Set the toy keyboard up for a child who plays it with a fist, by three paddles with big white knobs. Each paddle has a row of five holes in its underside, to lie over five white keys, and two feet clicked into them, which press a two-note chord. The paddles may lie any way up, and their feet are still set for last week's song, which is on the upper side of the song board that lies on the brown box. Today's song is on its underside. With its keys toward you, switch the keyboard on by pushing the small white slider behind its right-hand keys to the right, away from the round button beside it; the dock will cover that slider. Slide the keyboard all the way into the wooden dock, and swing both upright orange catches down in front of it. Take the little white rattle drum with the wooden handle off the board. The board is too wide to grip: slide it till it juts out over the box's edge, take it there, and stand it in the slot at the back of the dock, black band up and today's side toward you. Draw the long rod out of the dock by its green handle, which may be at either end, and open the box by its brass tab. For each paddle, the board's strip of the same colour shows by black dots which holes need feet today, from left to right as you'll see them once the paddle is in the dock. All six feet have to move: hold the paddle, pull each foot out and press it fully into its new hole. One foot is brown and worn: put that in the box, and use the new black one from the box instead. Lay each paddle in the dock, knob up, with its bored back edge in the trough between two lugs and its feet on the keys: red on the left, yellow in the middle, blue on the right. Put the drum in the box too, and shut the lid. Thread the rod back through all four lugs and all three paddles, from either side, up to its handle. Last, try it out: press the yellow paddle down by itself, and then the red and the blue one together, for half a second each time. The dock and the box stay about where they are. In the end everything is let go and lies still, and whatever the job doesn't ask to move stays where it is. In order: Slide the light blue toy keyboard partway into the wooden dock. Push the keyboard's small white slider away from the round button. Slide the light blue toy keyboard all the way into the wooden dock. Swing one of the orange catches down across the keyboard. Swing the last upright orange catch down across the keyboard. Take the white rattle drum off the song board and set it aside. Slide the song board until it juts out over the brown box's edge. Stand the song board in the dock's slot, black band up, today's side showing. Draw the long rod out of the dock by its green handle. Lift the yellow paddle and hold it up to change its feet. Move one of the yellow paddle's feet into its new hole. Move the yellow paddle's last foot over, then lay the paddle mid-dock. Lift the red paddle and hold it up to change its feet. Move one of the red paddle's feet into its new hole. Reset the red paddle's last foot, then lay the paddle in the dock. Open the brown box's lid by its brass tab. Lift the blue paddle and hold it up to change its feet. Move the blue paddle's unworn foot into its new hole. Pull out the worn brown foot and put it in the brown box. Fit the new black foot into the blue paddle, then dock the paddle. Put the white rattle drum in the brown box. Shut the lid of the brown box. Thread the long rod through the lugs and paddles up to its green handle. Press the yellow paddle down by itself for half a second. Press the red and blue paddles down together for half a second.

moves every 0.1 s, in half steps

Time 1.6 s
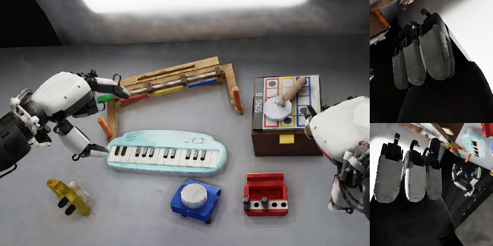C551 R520657342439578511517526405094 L428656376582555487533472590097

L498502502498510511500
L497504505495520521500
L493504509496520527500
L489502516497518529500
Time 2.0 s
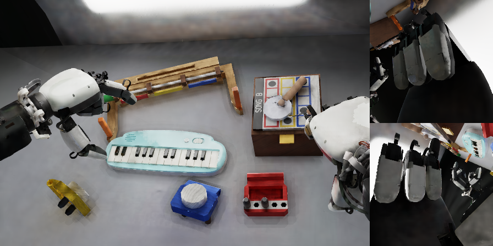C551 R520657342439578511517526405094 L429657375573564476547479586097

L496504511495516529500
L501508508497512531500
L503508504491502530500
L502508502487496531500
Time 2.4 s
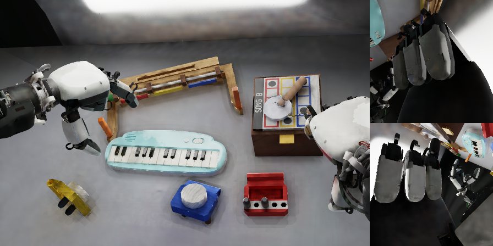C551 R520657342439578511517526405094 L427659376556576468556494583097

L504508501483490531500
L510510500481486530500
L512510500481486532500
L512510500486490535500
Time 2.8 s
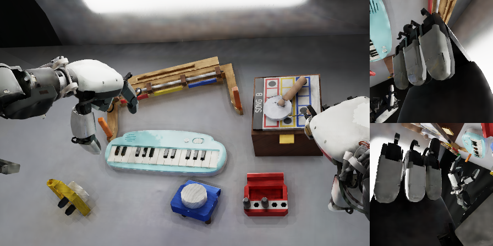C551 R520657342439578511517526405094 L426661377539584462546519587097

L516508499496496535500
L520508497502502536500
L519510493508504537500
L519510493510500535500
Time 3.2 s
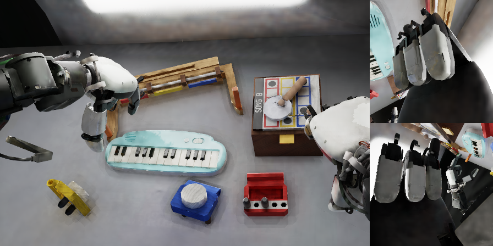C551 R520657342439578511517526405094 L426662378517592466537526589097

L517512491514502536500
L514514489516500536500
L514514489520500533500
L514516487521498531500
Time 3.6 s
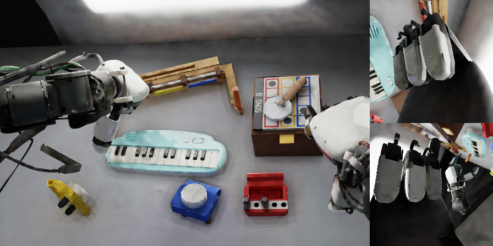C551 R520657342439578511517526405094 L426663379495598480528521594097

L514514487523498529500
L514514487525496526500
L513516492528494522500
L509516494532494519500
